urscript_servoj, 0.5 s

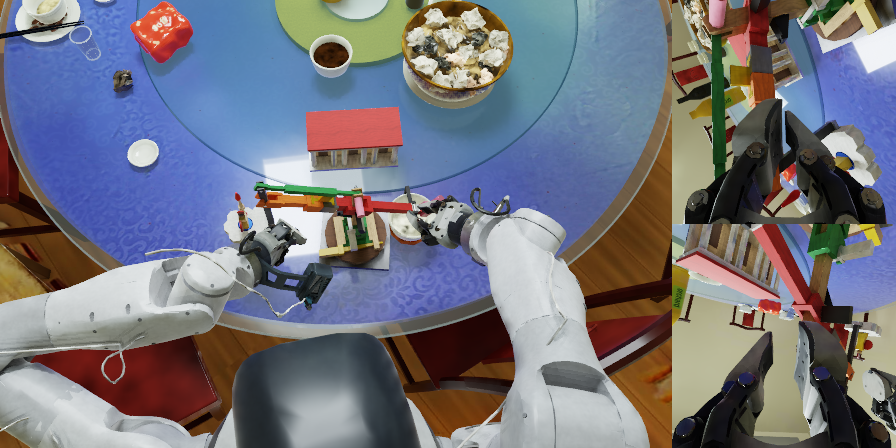R joints -97 95 80 -123 -149 35 22, 425 -162 239, 50 50 -70, -82 53 -21, 17. L joints -15 -30 -2 -138 46 -32 -47, 380 61 255, 60 -48 -64, -51 40 -76, 0. Camera 58 -22 1139, 36 1 -93, 1 -100 -1
servoj([-1.6887, 1.6522, 1.3976, -2.1412, -2.5975, 0.6179, 0.3887]) # right
rq_move(222) # right
servoj([-0.2585, -0.5236, -0.0280, -2.4018, 0.8000, -0.5579, -0.8289]) # left
rq_move(255) # left

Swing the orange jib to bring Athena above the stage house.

rq_move(218) # right
servoj([-0.2196, -0.5328, -0.0188, -2.2949, 0.9125, -0.5952, -0.7134]) # left
